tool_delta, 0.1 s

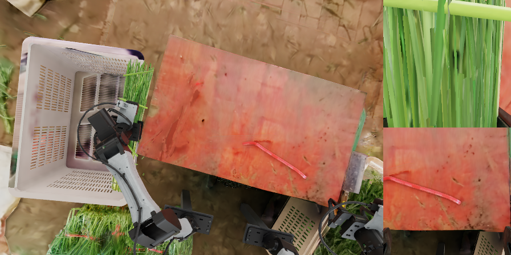R 491 636 -246, 11 87 48, 97 1 -24, 98. L -178 861 4, 8 94 33, 98 -1 -21, 64. Camera 953, 5 100 -2, 100 -5 0

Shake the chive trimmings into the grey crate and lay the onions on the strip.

R500500500 L484459506503497493489
